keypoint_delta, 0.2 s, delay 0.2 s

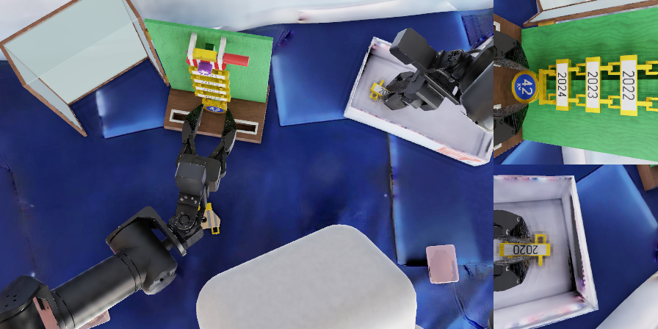R 299 1115 365, -32 93 19, 51 0 86, 18. L -65 1067 313, 19 21 96, 98 0 -19, 46. Camera 1132, 0 98 19, 100 0 0

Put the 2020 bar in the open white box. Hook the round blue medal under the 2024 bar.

R500500500507500512493500488 L498500505489500503510500498
